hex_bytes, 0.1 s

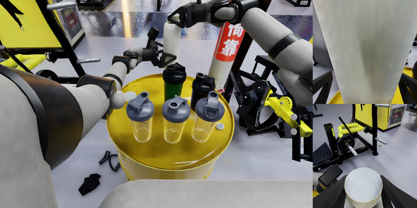R 67 188 658, -78 27 56, 59 0 81, 43. L 63 338 658, 93 11 34, 34 0 -94, 89. Base. Camera 545, 0 71 70, 100 -1 0

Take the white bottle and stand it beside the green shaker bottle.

800800800800800800FFF80A7F08038108107FB092800800800
